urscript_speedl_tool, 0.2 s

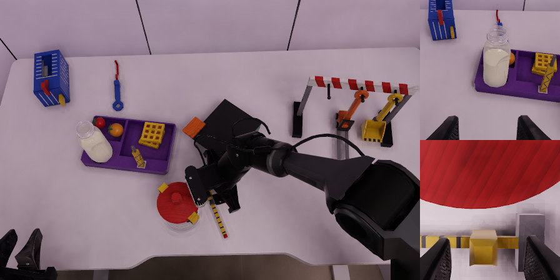R -22 807 263, -34 94 -6, -37 -8 93, 43. L -311 575 113, -2 48 88, 100 0 2, 33. Camera 850, -3 90 44, 100 3 0

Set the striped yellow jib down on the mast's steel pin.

speedl(in_tool([0.002, -0.002, 0.031, 0.00, 0.00, 0.00]), a=5) # right
rq_move(144) # right
speedl(in_tool([0.000, 0.000, 0.000, 0.00, 0.00, 0.00]), a=5) # left
rq_move(169) # left
